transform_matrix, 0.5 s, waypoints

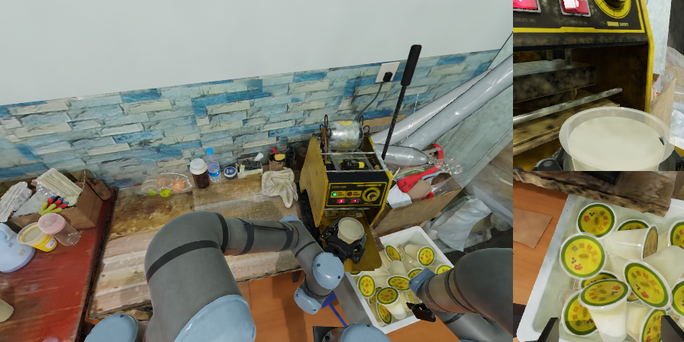R 179 -585 85, 40 25 -88, 54 -84 0, 88. L 358 -366 210, 79 -60 -14, -61 -80 0, 75. Camera -67 -60 988, 67 4 -74, 4 -100 -2
right matrix: 0.742 0.539 0.398 0.179 0.476 -0.842 0.254 -0.585 0.472 0.001 -0.882 0.085; gripper: 0.088
left matrix: 0.112 -0.606 0.788 0.358 -0.083 -0.796 -0.600 -0.366 0.990 0.002 -0.140 0.210; gripper: 0.075

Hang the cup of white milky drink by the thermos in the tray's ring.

right matrix: 0.742 0.539 0.399 0.179 0.476 -0.842 0.253 -0.585 0.472 0.002 -0.881 0.085
left matrix: 0.113 -0.606 0.788 0.356 -0.089 -0.796 -0.599 -0.363 0.990 -0.002 -0.144 0.200; gripper: 0.088
